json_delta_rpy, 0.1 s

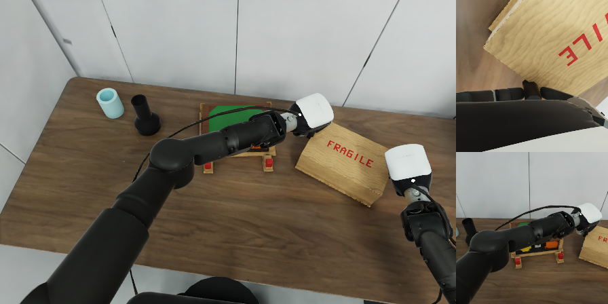R 447 -408 93, 22 -17 -96, 91 39 14, 20, tips -54 134 168, -51 171 165, -39 119 98, -57 126 97, -77 128 95. L 549 -186 93, 4 -15 -99, 35 -92 16, 19, tips 55 135 169, 51 175 162, 41 124 102, 57 127 101, 77 129 98. Camera 37 -9 846, 48 6 -88, 13 -99 0

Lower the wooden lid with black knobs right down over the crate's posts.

{"right": {"position": {"x": 0.6, "y": 2.5, "z": 17.9}, "rotation": {"roll": -0.1, "pitch": 0.6, "yaw": 0.0}, "grip": 0.00}, "left": {"position": {"x": -1.3, "y": 2.6, "z": 16.4}, "rotation": {"roll": 0.0, "pitch": 0.2, "yaw": 0.2}, "grip": 0.00}}
